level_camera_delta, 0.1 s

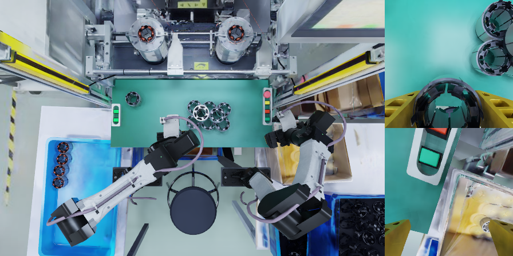R 363 831 15, -1 99 12, 94 -3 34, 93. L -71 786 12, 0 92 40, 100 -3 6, 59. Camera 1078, 0 100 5, 100 0 0

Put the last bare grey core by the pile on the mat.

R533514488497492501501 L520499497503498503495
